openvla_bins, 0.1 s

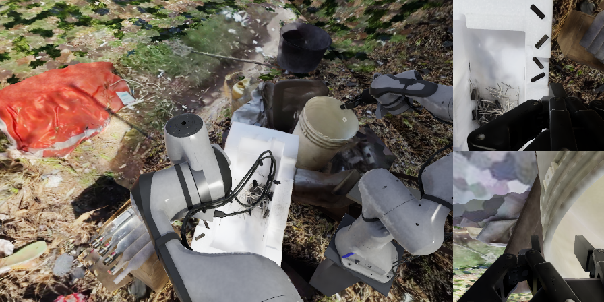R 585 -225 1423, -49 18 85, -72 47 -52, 44. L -78 146 808, 0 57 82, -97 -21 14, 0. Camera 1096, 0 -56 -83

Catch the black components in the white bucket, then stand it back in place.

127 131 133 128 128 128 127 128 128 128 128 128 128 0
